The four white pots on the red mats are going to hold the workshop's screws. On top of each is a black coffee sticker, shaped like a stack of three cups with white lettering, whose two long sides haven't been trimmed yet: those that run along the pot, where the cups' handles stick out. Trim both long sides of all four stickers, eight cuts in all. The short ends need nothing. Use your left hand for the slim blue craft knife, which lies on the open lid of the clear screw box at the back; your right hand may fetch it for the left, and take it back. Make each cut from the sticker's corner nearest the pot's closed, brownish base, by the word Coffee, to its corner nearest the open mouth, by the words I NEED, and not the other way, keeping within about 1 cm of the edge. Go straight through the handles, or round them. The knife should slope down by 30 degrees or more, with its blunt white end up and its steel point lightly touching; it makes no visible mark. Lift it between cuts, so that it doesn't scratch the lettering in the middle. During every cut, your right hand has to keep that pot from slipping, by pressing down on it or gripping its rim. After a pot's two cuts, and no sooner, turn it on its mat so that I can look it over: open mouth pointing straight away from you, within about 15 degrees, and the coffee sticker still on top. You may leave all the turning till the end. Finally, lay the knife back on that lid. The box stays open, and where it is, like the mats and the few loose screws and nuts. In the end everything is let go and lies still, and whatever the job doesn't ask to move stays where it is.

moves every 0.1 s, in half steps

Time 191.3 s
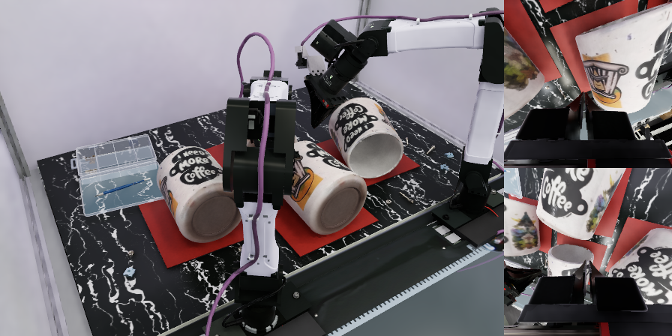C537 R537646494451585522571524566000 L515657447515594531595478520000

R556518585521502470500 L400468557500498534500
R547520580517500473500 L400470557501498532500
R545522577514500474500 L400472557499496531500
R540526572513498475500 L398472558500496530500
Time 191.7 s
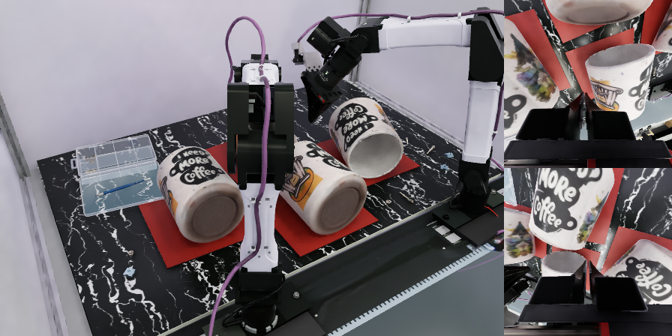C537 R536647502452585523571523566000 L507654459510593534596482520000

R537528570513496475500 L397474560500496530500
R536530567512496477500 L399476556501496528500
R536530567512494477500 L399478556501496528500
R536532567512494477500 L399480556501498528500
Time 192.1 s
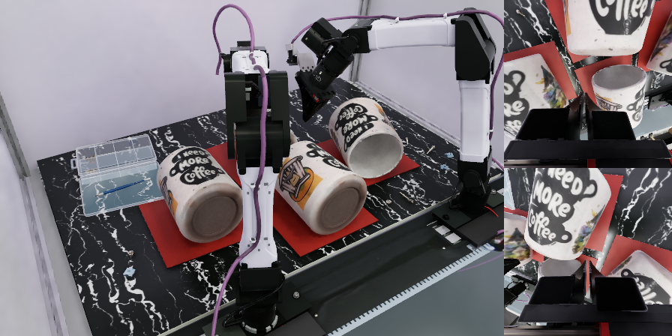C537 R533651509451585520569524568000 L500651472507592538597484521000

R537532566512494477500 L399482556501498528500
R535534565513492480500 L399490556502498526500
R534536564513492480500 L400496557500498525500
R534536564513492480500 L400498557501498523500
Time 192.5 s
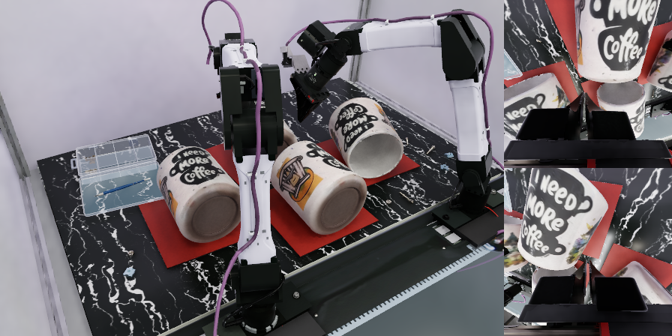C537 R530654514450584518566525571000 L493651482504591541597486520000

R528536565512490482500 L406510560500500521500
R526538564512488482500 L409524558497502519500
R526538562511488483500 L416530554496502516500
R524538556513488484500 L432540541493504508500
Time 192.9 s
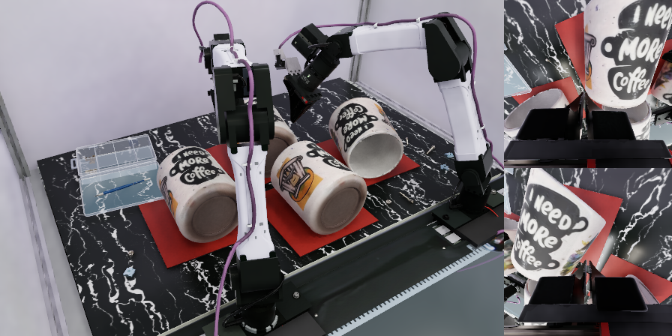C537 R526659521446583514561527575000 L486657495504591542597487519000

R525534550513488484500 L447542521490504501500
R527530547513490484500 L457536508490504497500
R529526543513492484500 L460526503492504498500
R537522541511494483500 L459514496492502502500
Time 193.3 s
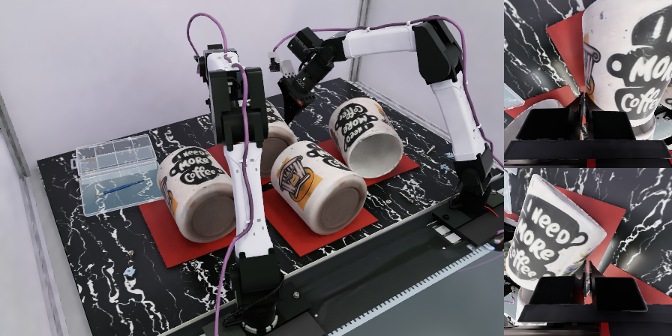C537 R522662524442581511555528578000 L486664499512592538597481516000

R541520538512496482500 L461508488490500501500
R542520536512498482500 L464506483491500500500
R543520535512498482500 L465506476489498499500
R544522533511498481500 L463510471488498498500
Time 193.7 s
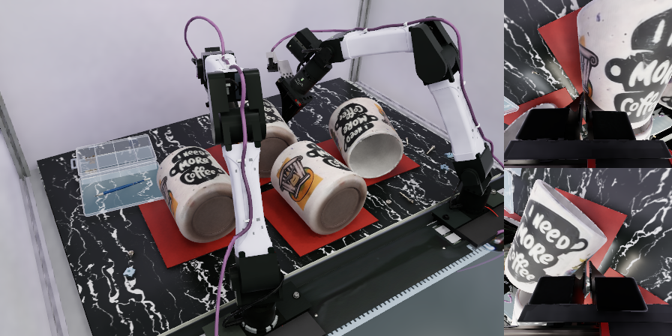C537 R521663525440580510552529580000 L487666500517591538596475515000

R543524535511500479500 L464514469485498499500
R542524536511500479500 L466518470485498499500
R544524533511500479500 L468516471485498499500
R544524528511500479500 L470510472487498502500
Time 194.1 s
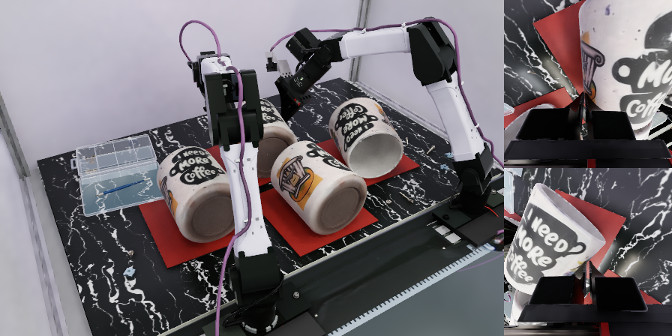C537 R520663526440579509551530581000 L487668499521591536594471516000

R545524527511502479500 L470506475488498505500
R545522527511502479500 L470504475488498505500
R545522527511502479500 L470504475489500508500
R545522527511502479500 L470504475489500508500
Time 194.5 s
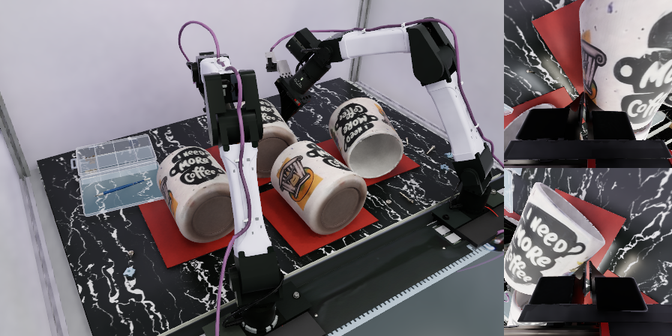C537 R520663527440579509550529582000 L487668498522591535594471517000

R544522524511504481500 L471504478489500508500
R540514522510506482500 L473500483493498508500
R534510516507506483500 L475498491496498507500
R527508508505506487500 L484498496499498506500
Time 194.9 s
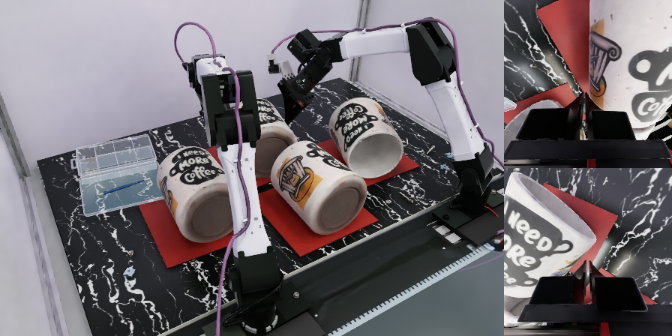C537 R524666529444582512552523583000 L484669495521593531594472518000

R517504502503504490500 L491496500
R506498501 L498496504
R501496498 L500496504
R496494498 L502496505
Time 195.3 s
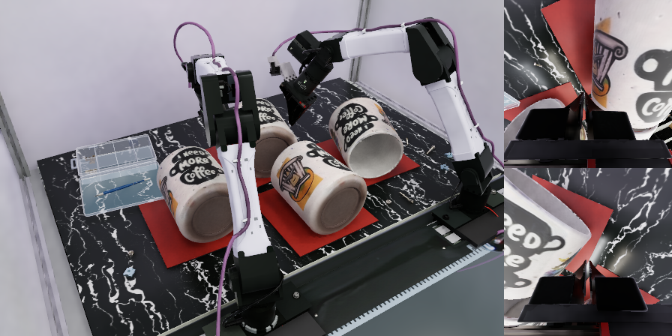C537 R526667530448585513554520582000 L483669495519593530595474519000

R495494497 L502494505
R495492497 L503496504
R495494497 L503496504
R495494497 L503496504
R496494500 L503498504
R496494500 L503496504
R496494500 L503496504
R485494499498506504500 L511498506501492498500
R474494497495512504500 L518498510498484495500
R466492500493516505500 L526498512497476494500
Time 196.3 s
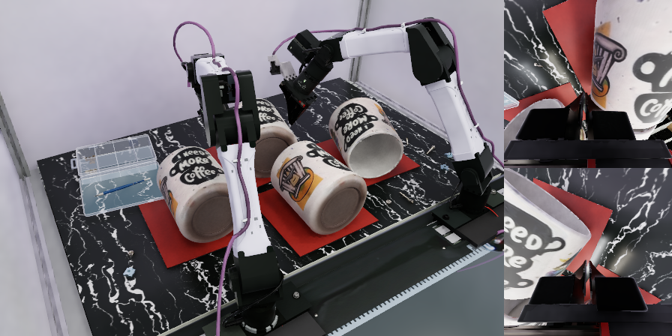C537 R526666530448584514555521581000 L483669495519593531594474520000

R458496498492520502500 L528500511496470491500
R459508496490514501500 L536498508498476492500
R465522493489508499500 L539496503500486491500
R471528495490502497500 L541496491499492493500
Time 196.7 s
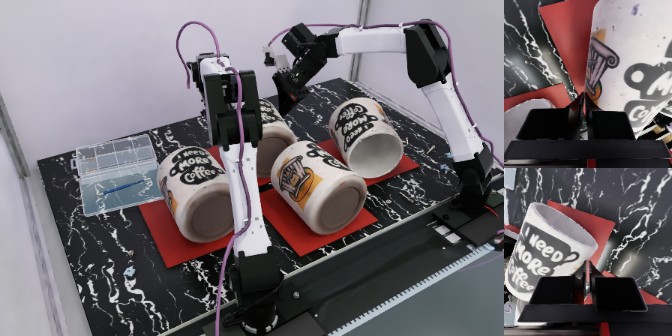C537 R519661531444581517558525577000 L487668497519593532591471530000

R470524502492500498500 L542494482501494494500
R472522501494500499500 L545494481502498492500
R467522507496500500500 L547494476499498493500
R466524511 L549496472497500494500
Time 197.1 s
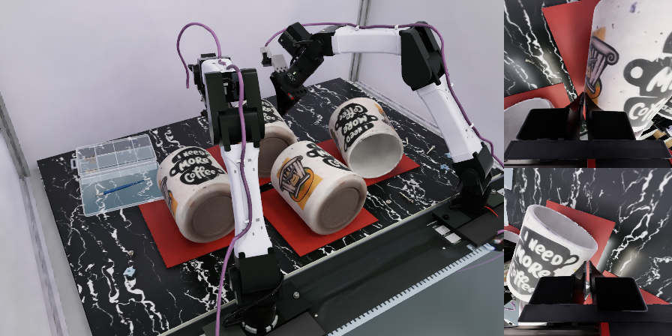C537 R518661532446583515560525576000 L487668497516592536590471532000

R465524515497500501500 L551496469495500493500
R465528515498500499500 L552498467493500492500
R466532516 L553502465493500492500
R470534513 L555502466491500491500
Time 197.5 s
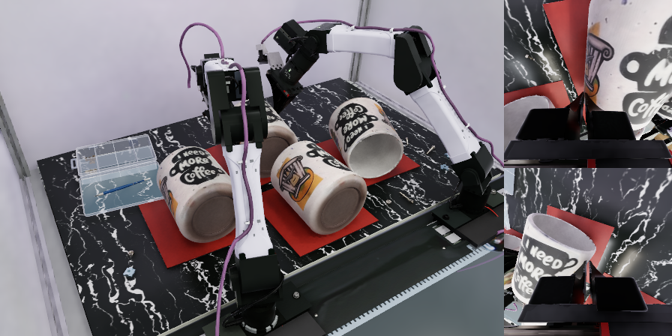C537 R515660534447583515560525576000 L488668495514592537591473533000

R475538509498500499500 L555504466491500491500
R476540507 L554506468490502490500
R478540506 L553508470491502488500
R479542505 L553508470489504487500
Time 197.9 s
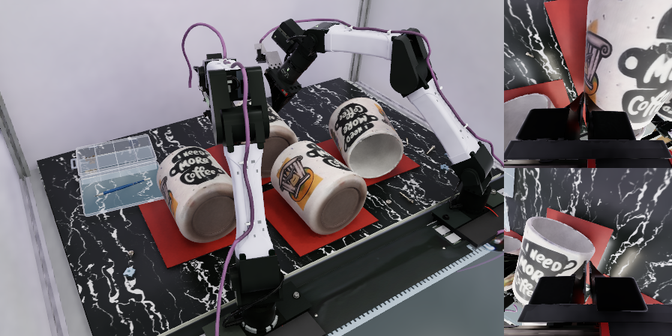C537 R514660535447583515560524576000 L488667494512592538591474534000

R481542501 L553508470489504487500
R481542501 L552508471489504487500
R481540501 L552508471489504487500
R481540501 L552508471489504487500
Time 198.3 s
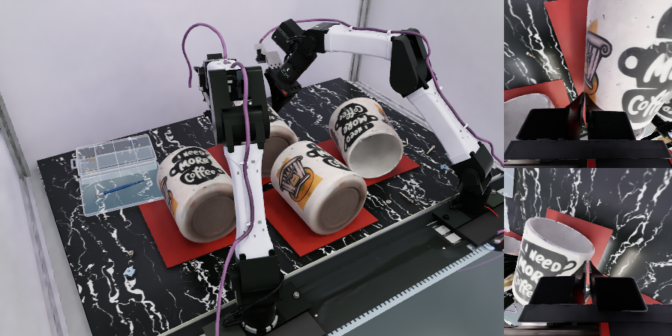C537 R514661536447583516561524576000 L488667494512592538591474534000

R481540501 L550508470489504487500
R483536498 L546508475489504487500
R486532492 L538508480491504488500
R490524485494498499500 L528510486492504489500
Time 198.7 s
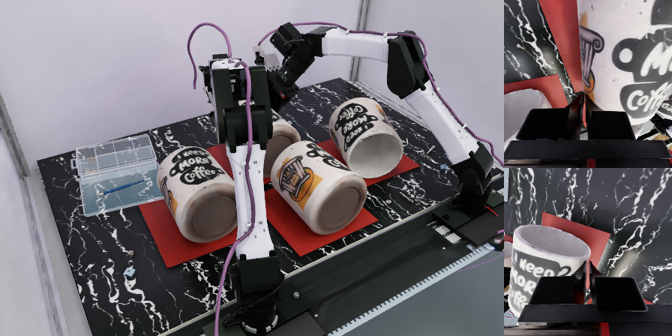C537 R513663538447583518562523575000 L492667492513592536590474534000

R492516482494496499500 L522510489494504490500
R493514480492496498500 L521510491494504490500
R493514480492496498500 L520510493494504490500
R493514480494496499500 L518510492496504491500
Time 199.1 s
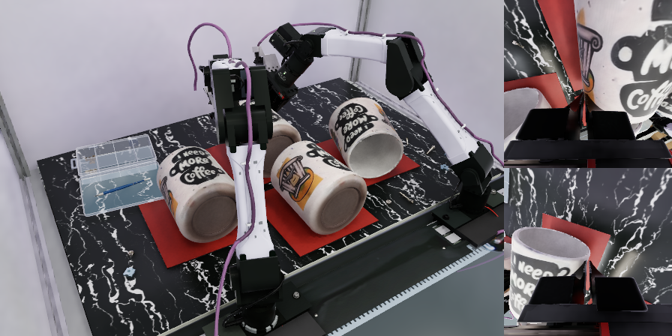C537 R512664538447583518562523575000 L492667491514592535590473535000

R498512478495496497500 L514510496497504494500
R498512478495496497500 L512510500498504495500
R498512478495496497500 L512510500498504495500
R498510478495496497500 L512510500498504495500
R500510479495496497500 L512510500498504495500
R500510479495496497500 L512510500498502495500
R500512479495496497500 L512510500498504495500
R500510479495496497500 L512510500498504495500
R498510478495496497500 L512510500498504495500
R500510479495496497500 L512510500498502495500
R500510479495496497500 L512510500498504495500
R524512497495496497500 L493510487498502495500
R550512513495498497500 L477510476497502496500
R557512520496498495500 L471510473
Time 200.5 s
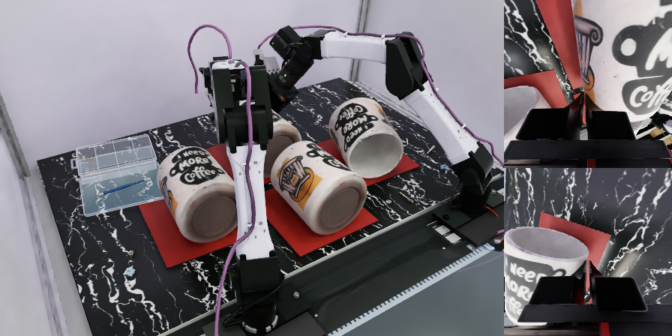C537 R513667538447584516561524575000 L494668488518593533589471534000

R500500500500500500500 L500500500
R500500500500500500500 L500500500500500500500
R497484510 L495498504
R500480512506502501500 L493498505
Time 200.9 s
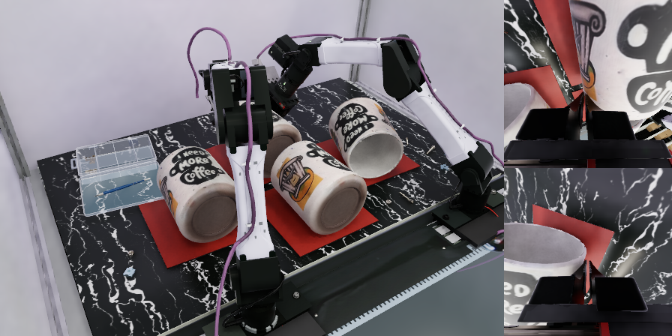C537 R514673537449585512561526575000 L495668487520593531589469534000

R500472512505502503500 L492498507
R501466514507502504500 L491498509
R501466514507502504500 L491498509
R501466514507502504500 L491498509
R508466518507502504500 L484498505
R518466521507502504500 L475496500
R530460528507502504500 L464490492
R544452536507502504500 L451484485
R553444531506504501500 L449476486503500511500
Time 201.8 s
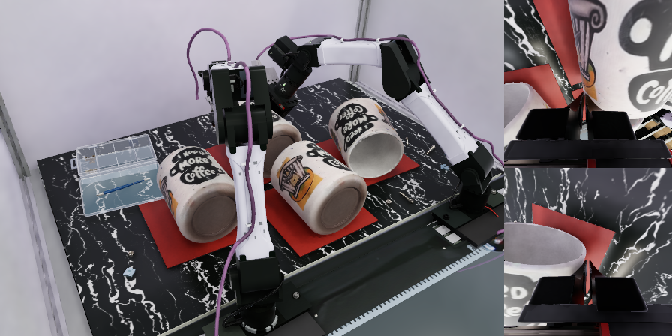C537 R514673537449585511560527575000 L496668485522593530588468534000

R559436525506504501500 L445468488505500521500
R577420517505508498500 L438450496508500536500
R594410508505510496500 L426432503512500550500
R617394495504512493500 L420408509517498561500
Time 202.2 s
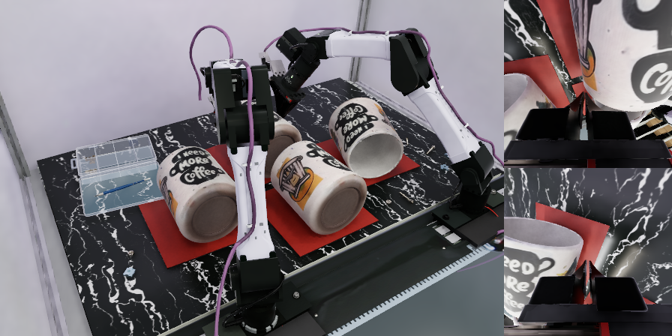C537 R518667537448585512561527574000 L497667482521594526589471534000

R633382490502516492500 L417388519521496566500
R612406495502514492500 L416404520521492557500
R618410492504514493500 L427404526525490550500
R625418484502516492500 L438406530525488546500
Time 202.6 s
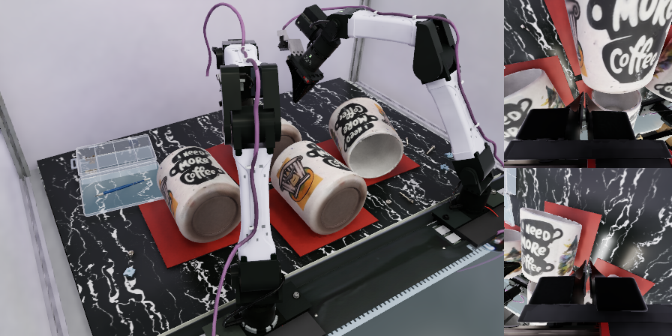C537 R529651536447583516564527572000 L496656483507595531594484530000

R635430473501518489500 L454408539529488539500
R632424479504518493500 L466404550532488533500
R623424483507518495500 L471410550535486528500
R599450490504516493500 L456424544530484525500
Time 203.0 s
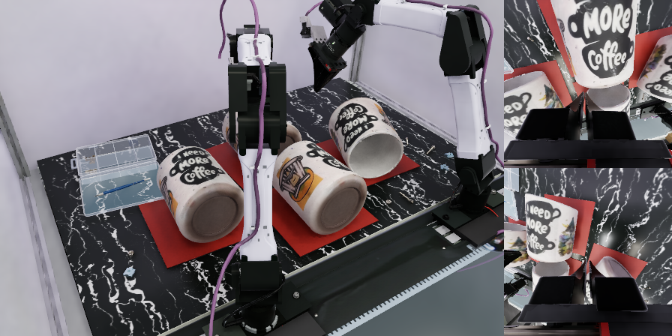C537 R542641531448583519568527569000 L501649486502593537596488526000

R600464488503518490500 L463430548531484522500
R606476485502518488500 L471428557535484519500
R623474478502522488500 L483422568538484518500
R608472486504520489500 L475426566536484517500
